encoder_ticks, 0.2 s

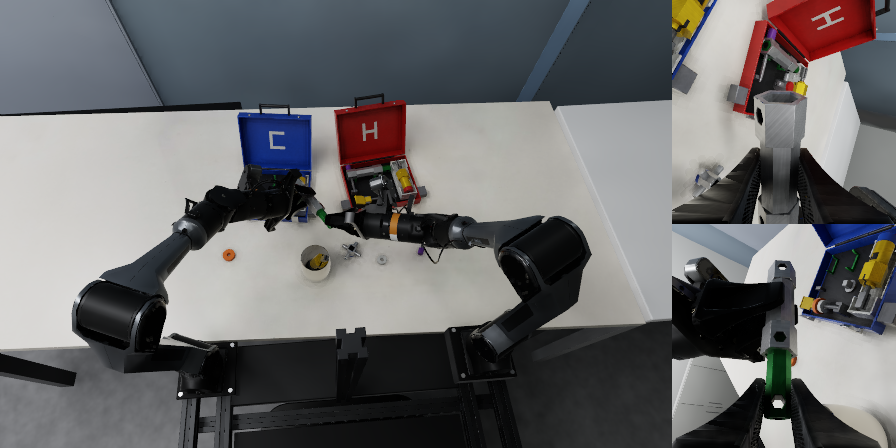R joints 29 94 -32 -55 -51 94, 257 7 163, 31 89 -33, 27 -41 -87, 18. L joints -17 82 -47 -68 31 -3, 322 65 160, 46 -71 -53, 30 -44 85, 24. Camera -153 26 922, 47 -3 -88, -5 -100 0
2372,3118,1685,1419,1473,3112,18,1853,2986,1509,1276,2395,2010,24

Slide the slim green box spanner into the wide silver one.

2376,3144,1646,1415,1481,3129,3,1853,2986,1509,1276,2395,2010,10
